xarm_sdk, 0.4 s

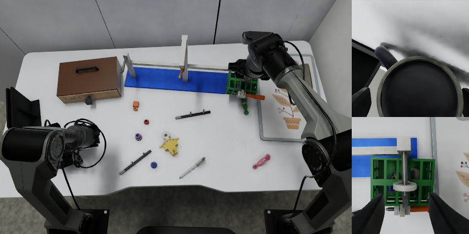R 434 -202 181, 37 -5 -93, -12 -99 1, 45. L 239 456 42, -2 82 -57, -84 -33 -43, 93. Camera 3 -5 844, 40 4 -92, 0 -100 -4
right.set_servo_cartesian([433.7, -202.1, 181.2, 179.3, -21.9, -6.4])
right.set_gripper_position(383)
left.set_servo_cartesian([238.7, 456.5, 42.0, -143.3, 44.2, -41.4])
left.set_gripper_position(796)

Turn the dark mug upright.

right.set_servo_cartesian([433.7, -202.1, 181.1, 179.2, -21.8, -6.4])
right.set_gripper_position(394)
left.set_servo_cartesian([232.1, 435.5, 93.6, -144.7, 45.3, -46.5])
left.set_gripper_position(800)
